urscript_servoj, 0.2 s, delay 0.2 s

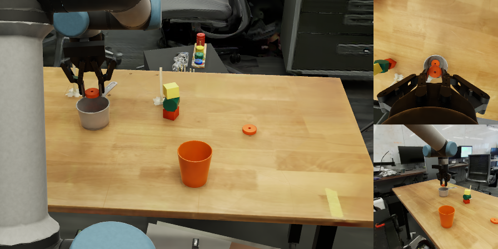R joints -173 -62 92 -121 -90 173, 618 215 104, 0 0 -100, -25 97 0, 34. Camera -432 -143 757, 81 9 -58, 11 -99 0
servoj([-3.0117, -1.0749, 1.6116, -2.1106, -1.5750, 3.0193])
rq_move(153)

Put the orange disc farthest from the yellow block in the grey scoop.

servoj([-3.0113, -1.0714, 1.6154, -2.1118, -1.5739, 3.0200])
rq_move(255)
